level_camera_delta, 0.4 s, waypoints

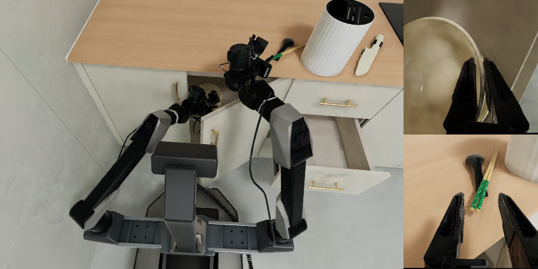R 224 522 644, 64 11 76, 77 4 -64, 36. L 77 873 711, 66 52 55, 40 37 -84, 10. Camera 797, 1 85 53, 100 -2 0

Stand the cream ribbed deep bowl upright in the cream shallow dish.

R502518517499508497501 L499515502501500499490
